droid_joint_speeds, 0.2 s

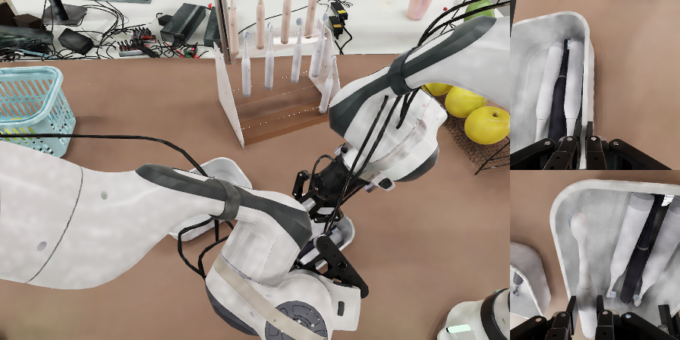R joints 28 -1 16 -155 83 146 17, 245 -172 111, -19 60 -78, -76 -59 -27, 23. L joints -86 44 -2 -95 49 143 -68, 121 -187 62, 46 -20 -86, -77 -57 -28, 8. Camera -111 -69 769, 59 -1 -80, -2 -100 0

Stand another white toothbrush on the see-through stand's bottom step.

[0.00, -0.02, 0.00, -0.01, 0.01, 0.00, -0.02, 1.00, 0.00, 0.00, 0.00, 0.00, 0.00, 0.00, 0.00, 1.00]
